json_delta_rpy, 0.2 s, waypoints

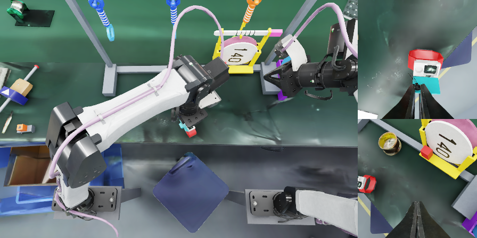R 343 -235 205, 38 53 -76, 65 -74 -19, 0. L 253 -9 114, -1 1 -100, -83 -55 0, 6. Camera 55 3 715, 30 2 -95, 2 -100 -2

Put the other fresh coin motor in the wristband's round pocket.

{"right": {"position": {"x": -0.3, "y": 0.0, "z": -0.2}}, "left": {"position": {"x": 2.2, "y": -0.7, "z": -8.6}, "rotation": {"roll": -1.0, "pitch": -0.5, "yaw": -5.7}, "grip": 0.02}}
